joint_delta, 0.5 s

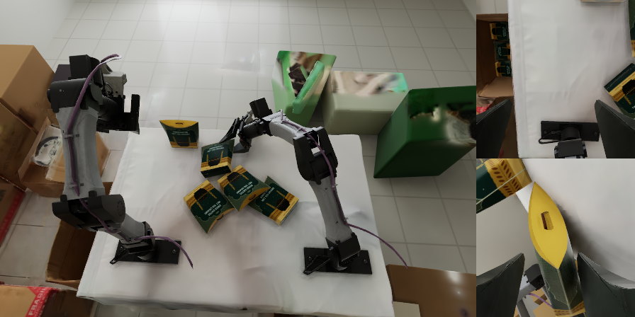R joints 28 142 108 -23 -51 60, 400 78 48, -6 84 -53, -30 -52 -80, 55. L joints 12 86 111 -87 5 10, 278 361 305, 48 2 -88, 1 -100 -1, 87. Camera -197 -6 959, 51 3 -86, 5 -100 -1

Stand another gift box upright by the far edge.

R494506447608478563480
